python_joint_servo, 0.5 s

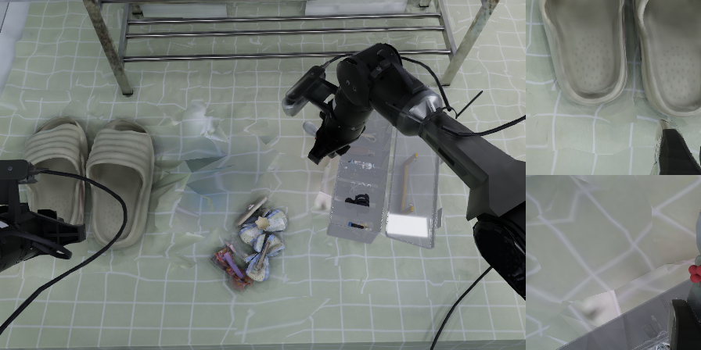R joints 29 122 -105 0 69 -18, 402 -72 89, 11 3 -99, 75 -66 6, 14. L joints 21 56 -39 -16 48 24, 237 336 168, 50 0 -86, 2 -100 1, 20. Camera 9 49 761, 45 0 -89, -1 -100 0
right.servo_j([0.501, 2.132, -1.826, 0.001, 1.202, -0.322])
right.gripper.move(0.014)
left.servo_j([0.360, 0.970, -0.681, -0.280, 0.846, 0.412])
left.gripper.move(0.020)

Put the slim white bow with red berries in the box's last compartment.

right.servo_j([0.353, 2.126, -1.828, 0.013, 1.187, -0.767])
right.gripper.move(0.009)
left.gripper.move(0.019)
